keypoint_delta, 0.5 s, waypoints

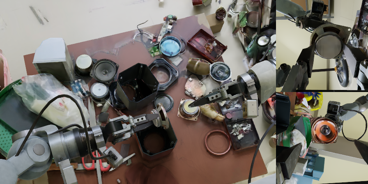R 133 799 273, -94 9 -34, 1 -96 -27, 84. L 36 807 239, 94 9 33, -9 100 -3, 44. Camera 1025, 0 93 36, 100 0 0

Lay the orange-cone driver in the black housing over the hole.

R547466518533552512489553495 L511479500473549491497582499
